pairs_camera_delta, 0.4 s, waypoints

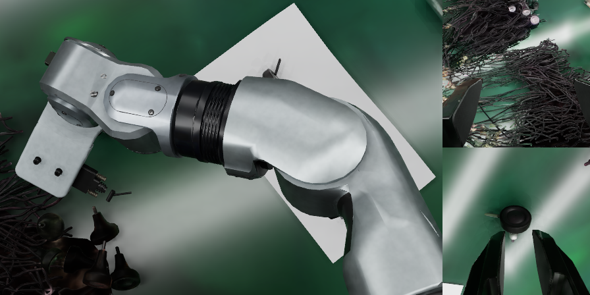R -126 -37 698, -14 9 99, -85 -51 -8, 21. L -346 107 510, 3 -73 68, 100 4 -1, 82. Camera 717, 2 -14 -99

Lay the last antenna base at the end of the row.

R: position x=+3 y=-3 z=+17 rotation rx=+0.8 ry=+0.6 rz=+0.2 grip=-20 | L: rotation rx=+0.0 ry=-0.1 rz=+0.0
